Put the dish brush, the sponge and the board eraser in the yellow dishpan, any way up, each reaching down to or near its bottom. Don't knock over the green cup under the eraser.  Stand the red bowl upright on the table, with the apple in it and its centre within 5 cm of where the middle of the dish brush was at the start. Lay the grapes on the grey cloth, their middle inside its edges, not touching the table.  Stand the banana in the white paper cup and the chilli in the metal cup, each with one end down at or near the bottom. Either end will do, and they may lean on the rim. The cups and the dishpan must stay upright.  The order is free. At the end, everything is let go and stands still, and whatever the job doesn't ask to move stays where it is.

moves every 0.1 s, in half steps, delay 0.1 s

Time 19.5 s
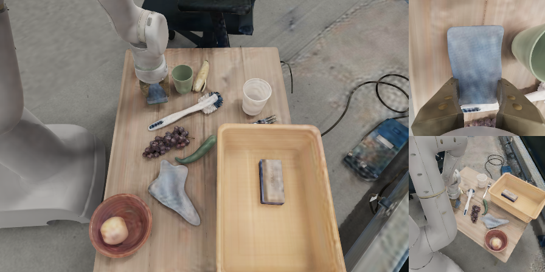C563 R461687382499600500401499484067e432530357

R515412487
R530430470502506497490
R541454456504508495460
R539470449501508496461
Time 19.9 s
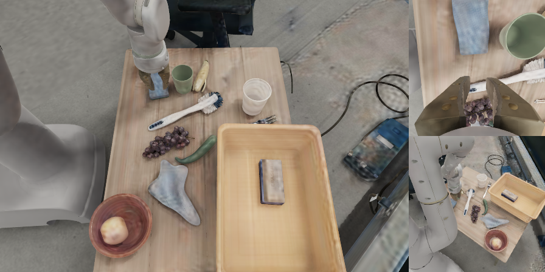C563 R465671378500600500401500486033e425523341

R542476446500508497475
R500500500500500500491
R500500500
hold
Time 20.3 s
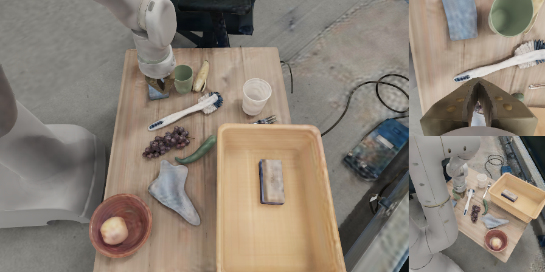C563 R469668372502600500401502488000e423522336

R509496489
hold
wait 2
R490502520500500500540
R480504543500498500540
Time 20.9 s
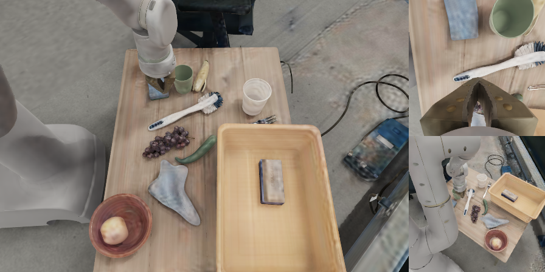C563 R470668372501600500401501488005e423523337

R470508562500494500540
R467510568500494500540
R468510564500492500540
R469510560499492502534
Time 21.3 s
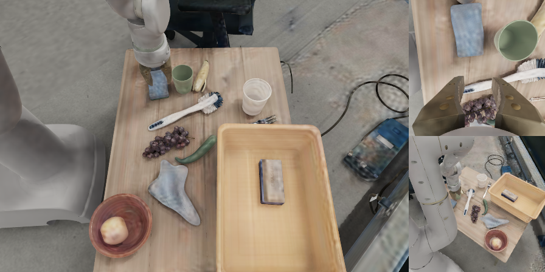C563 R466669381502600500401502487058e424523341

R471512554499494502518
R476510547500496500506
R479508540500496500500e511510511
R485508526e514510501
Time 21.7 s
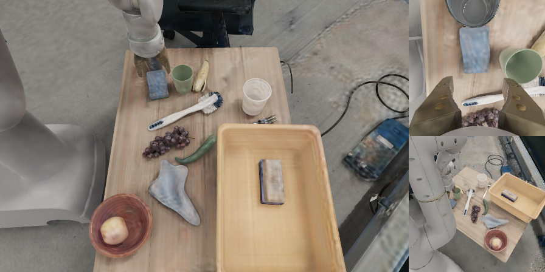C563 R460671393501600500401501484092e425524349

R488508519
R492506514499498502500
R492504517
R491506515
